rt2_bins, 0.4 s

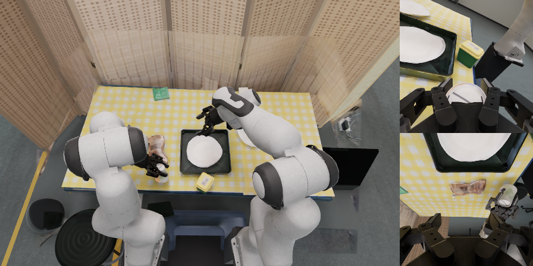R 477 27 254, -3 71 -71, -100 -4 0, 85. L 300 178 106, -17 -87 -46, -93 -1 37, 51. Camera -158 17 1255, 51 0 -86, 4 -100 3

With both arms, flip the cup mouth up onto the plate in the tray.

0 148 127 125 129 128 129 0 145 120 134 138 179 160 102
